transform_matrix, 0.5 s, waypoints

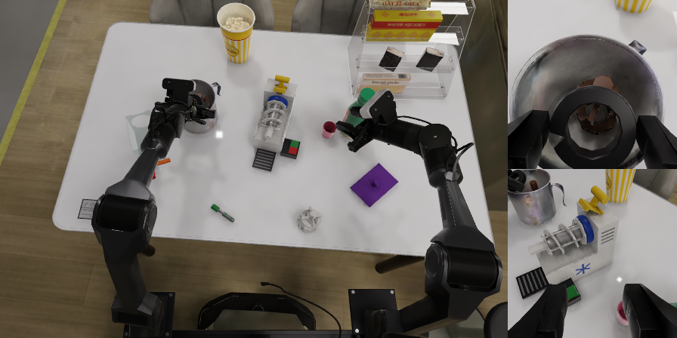R 461 -176 241, 55 65 -53, 76 -65 0, 38. L 547 239 131, 72 -7 -69, -10 -100 -1, 60. Camera 13 40 978, 38 1 -92, 6 -100 1
right matrix: 0.342 0.763 0.549 0.461 0.406 -0.647 0.646 -0.176 0.848 0.002 -0.530 0.241; gripper: 0.038
left matrix: 0.690 -0.099 0.717 0.547 -0.073 -0.995 -0.068 0.239 0.720 -0.006 -0.694 0.131; gripper: 0.060

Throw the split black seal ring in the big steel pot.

right matrix: 0.341 0.763 0.549 0.461 0.405 -0.646 0.647 -0.175 0.848 0.002 -0.529 0.242
left matrix: 0.639 -0.098 0.763 0.556 -0.064 -0.995 -0.074 0.239 0.766 -0.002 -0.642 0.150; gripper: 0.049
